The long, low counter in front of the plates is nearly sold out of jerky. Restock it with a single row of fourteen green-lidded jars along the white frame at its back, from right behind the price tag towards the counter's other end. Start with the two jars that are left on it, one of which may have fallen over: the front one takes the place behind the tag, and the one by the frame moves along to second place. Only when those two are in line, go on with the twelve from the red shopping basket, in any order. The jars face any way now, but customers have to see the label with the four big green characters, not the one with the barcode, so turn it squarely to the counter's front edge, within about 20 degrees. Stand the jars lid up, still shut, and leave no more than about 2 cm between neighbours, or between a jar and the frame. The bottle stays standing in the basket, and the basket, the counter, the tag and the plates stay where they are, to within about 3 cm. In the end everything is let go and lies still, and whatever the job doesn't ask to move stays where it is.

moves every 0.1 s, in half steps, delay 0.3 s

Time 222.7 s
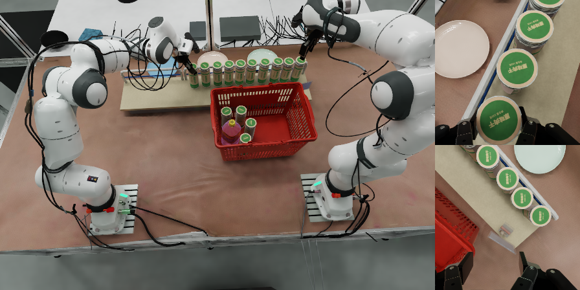C564 R601704463499600500565501576066e628621348 L464745481533593515546498411054e387646372

L501492501
L499492496
L499492493
L497494492
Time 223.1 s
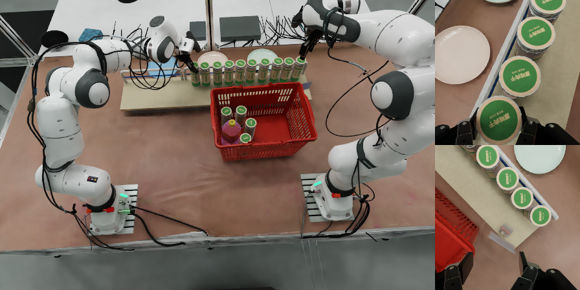C564 R601704463499600500565501576066e628621348 L467745483535592516544499410054e388647374

L499496493
L499496493
L499496493
L497496494
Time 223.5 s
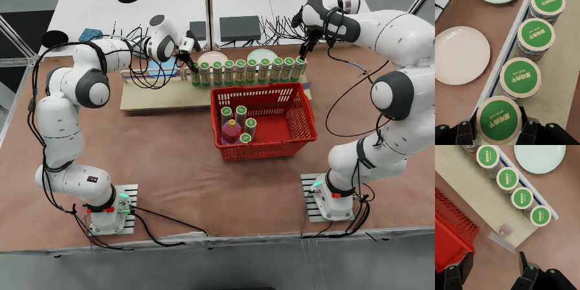C564 R601704463499600500565501576066e628621348 L467744484535592516543499410054e388648374

L497496494
L497496494
L496496496
L496498496
L496500496
L496502496
L497502497
